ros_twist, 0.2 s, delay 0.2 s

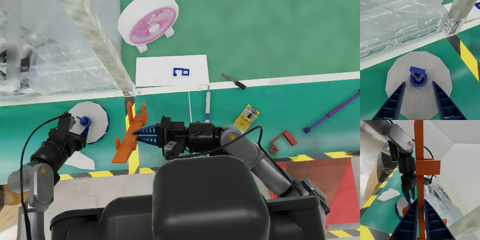R 247 122 248, 10 99 -10, 80 -2 60, 11. L 320 346 69, 65 -28 -70, -39 -92 0, 49. Camera 129 3 1147, 17 -1 -99, -8 -100 0

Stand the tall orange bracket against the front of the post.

right_twist: {linear: {x: 0.082, y: -0.070, z: 0.024}, angular: {x: 0.40, y: 0.51, z: -0.41}}
right_gripper: {position: 0.000}
left_twist: {linear: {x: 0.000, y: 0.000, z: 0.000}, angular: {x: 0.00, y: 0.00, z: 0.00}}
left_gripper: {position: 0.050}
